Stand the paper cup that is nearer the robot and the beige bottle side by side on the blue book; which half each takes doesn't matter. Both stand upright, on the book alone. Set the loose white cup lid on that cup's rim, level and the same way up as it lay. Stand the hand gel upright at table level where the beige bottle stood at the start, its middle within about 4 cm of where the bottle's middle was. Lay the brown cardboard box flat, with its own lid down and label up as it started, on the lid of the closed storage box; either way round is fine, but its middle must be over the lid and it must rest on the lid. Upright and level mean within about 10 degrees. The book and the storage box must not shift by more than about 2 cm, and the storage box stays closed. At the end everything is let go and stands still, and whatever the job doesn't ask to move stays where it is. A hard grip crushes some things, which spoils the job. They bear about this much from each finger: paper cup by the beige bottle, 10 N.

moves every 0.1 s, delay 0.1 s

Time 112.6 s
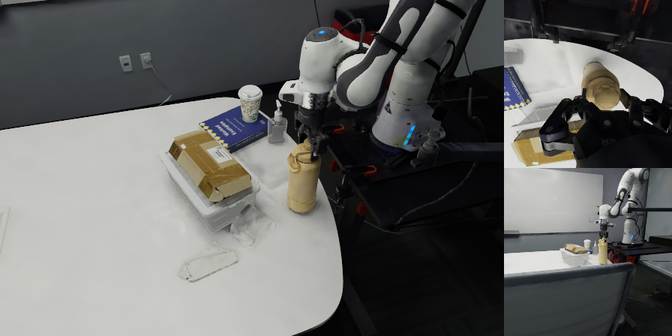C544 R541675446502600499538499408068e614522452

R481456520501498503490
R472455534500498503490
R465455545500498503490
R459462555499497502490
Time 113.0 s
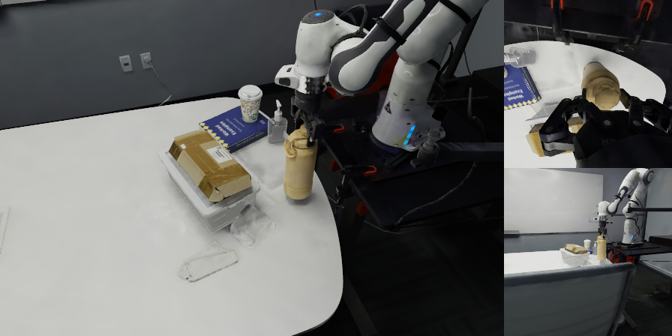C544 R538669452501600501538500407068e624524449

R455469562
R453476565
R450481564497498499490
R447484560496498499490
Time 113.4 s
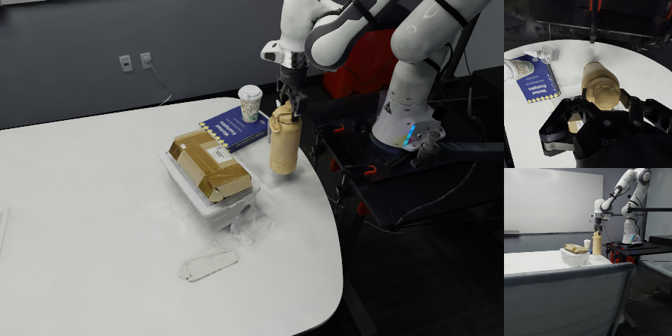C544 R527661474499600504538504408068e618523449

R442485557495498500490e442487559
R437486554495498501490e445489571
R435487551495498501490
R436488546495500501490
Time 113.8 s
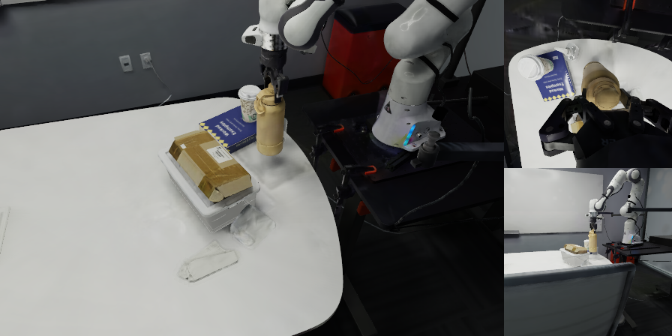C544 R515658493501600505540504408068e604520461

R437489542495501502490
R439489537495501502490
R440488534495501502490
R440488536496501501490
